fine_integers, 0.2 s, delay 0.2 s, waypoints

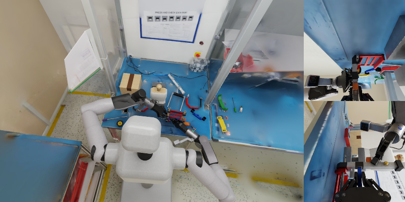R 334 -152 70, 63 77 -3, 7 -2 100, 10. L 342 -112 112, -15 -77 -62, 99 -16 -4, 14. Camera -199 -34 1173, 52 3 -85, 7 -100 1
33403,-15219,7043,7303,18570,18391,979,34249,-11175,11170,18335,15908,-9221,1389

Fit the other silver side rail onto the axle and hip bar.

33431,-15236,7048,7285,18580,18376,1862,34181,-11248,11273,18326,15879,-9245,0
